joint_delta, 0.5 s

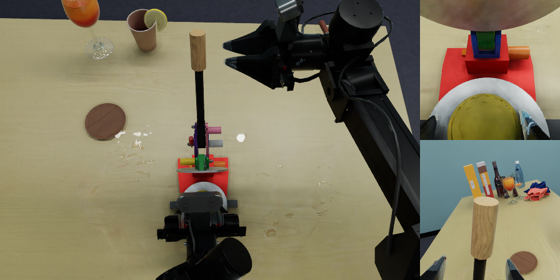R joints 10 132 122 14 -82 22, 510 -48 311, -2 100 2, 94 3 -34, 44. L joints -58 112 57 7 -49 -39, 341 6 37, 87 2 -49, 2 -100 -1, 68. Camera 158 -11 746, 42 0 -91, -1 -100 0

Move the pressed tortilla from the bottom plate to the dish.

R500500500500500500501 L501500501503507501500
